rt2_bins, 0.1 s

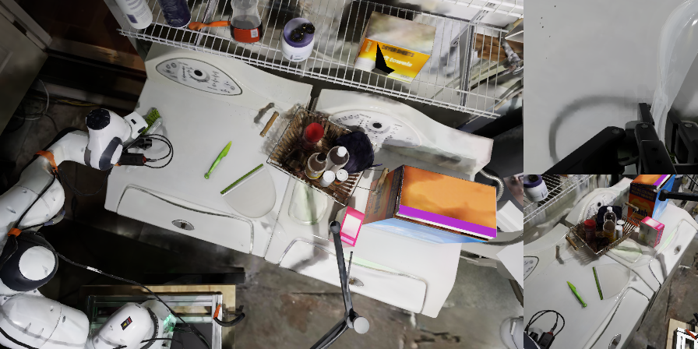R 640 57 10, 6 0 -100, 6 100 1, 10. Camera 259 -409 1210, 22 0 -98, -1 -100 0

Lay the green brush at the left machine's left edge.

0 128 128 128 128 128 128 254
